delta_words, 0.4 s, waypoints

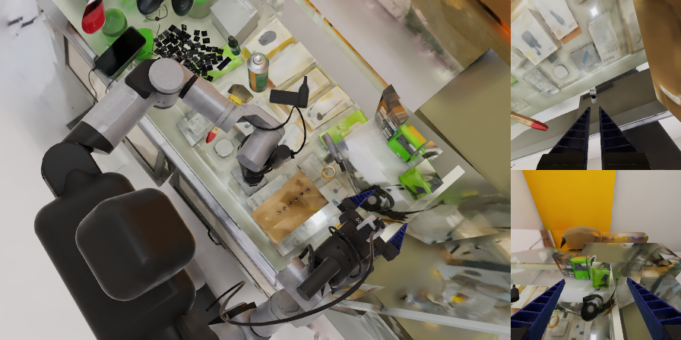R 307 1093 126, 73 24 64, 67 -1 -75, 103. L -33 1344 264, -12 99 -5, 22 -2 -98, 16. Camera 1379, 0 98 20, 100 0 0

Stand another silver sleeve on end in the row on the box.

R open 1 L right 2 down 4 away 1 ccw 3 tipleft 4 close 1
